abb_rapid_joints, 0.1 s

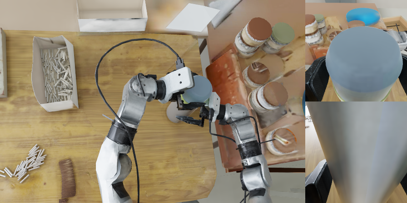R joints -57 -31 24 41 37 4 66, 384 -27 75, 24 96 -17, 97 -24 -2, 69. L joints -94 33 -42 46 -48 28 -68, 384 -42 208, 9 -96 -26, -100 -9 -1, 72. Camera 130 191 876, 31 -15 -94, -5 -99 14
T_ROB_R: MoveAbsJ [-56.5,-30.8,23.9,40.5,37.3,4.0,66.0], vmax, fine, tool0;
T_ROB_R: g_MoveTo 69.4;
T_ROB_L: MoveAbsJ [-93.6,32.8,-41.5,45.6,-48.0,27.9,-68.3], vmax, fine, tool0;
T_ROB_L: g_MoveTo 71.5;

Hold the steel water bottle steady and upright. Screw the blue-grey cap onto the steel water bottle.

T_ROB_R: MoveAbsJ [-57.2,-31.0,23.4,41.7,37.8,2.7,67.9], vmax, fine, tool0;
T_ROB_R: g_MoveTo 29.2;
T_ROB_L: MoveAbsJ [-93.5,32.3,-42.6,47.8,-47.3,26.6,-71.3], vmax, fine, tool0;
T_ROB_L: g_MoveTo 31.4;
